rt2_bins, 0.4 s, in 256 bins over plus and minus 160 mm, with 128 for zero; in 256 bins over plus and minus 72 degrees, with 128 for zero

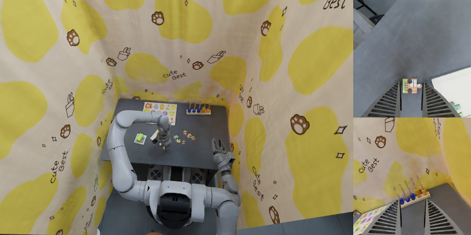R 426 -262 212, 97 16 -17, 7 -91 -41, 47. L 426 112 24, -1 0 -100, 74 67 0, 41. Camera -159 3 1384, 54 2 -84, 8 -100 2

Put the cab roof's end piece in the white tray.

0 128 128 128 128 128 128 154 128 128 127 128 128 128 167
